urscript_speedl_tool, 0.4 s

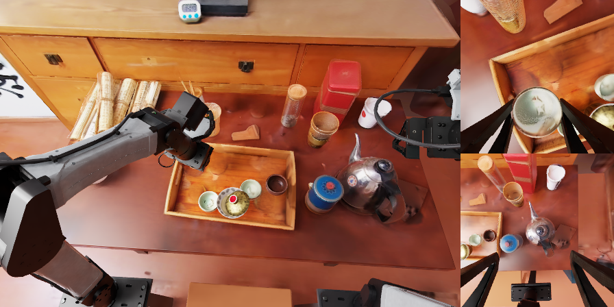R 364 398 266, 2 88 47, 100 1 -6, 98. L -99 602 364, 16 94 31, 90 -1 -44, 61. Camera 709, -1 85 53, 100 1 0

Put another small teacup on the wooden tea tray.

speedl(in_tool([0.000, 0.000, 0.000, 0.00, 0.00, 0.00]), a=5) # right
rq_move(0) # right
speedl(in_tool([0.065, 0.073, 0.069, -0.08, -0.01, 0.19]), a=5) # left
rq_move(105) # left
